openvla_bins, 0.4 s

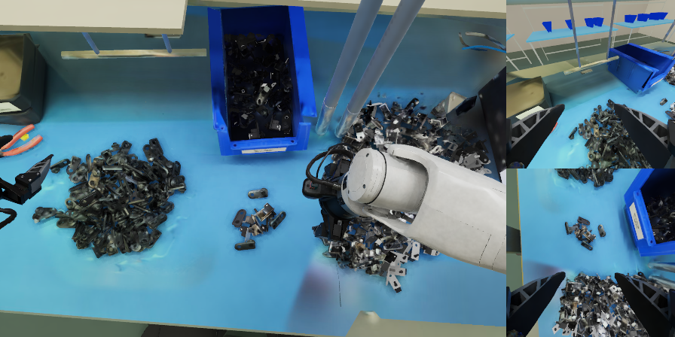R 136 78 809, -24 23 94, 18 -94 28, 82. L -408 -30 741, 34 -55 77, 90 42 -10, 82. Camera 974, 0 -29 -96

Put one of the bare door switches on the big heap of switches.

143 141 148 121 159 115 255 128 128 128 128 128 128 255
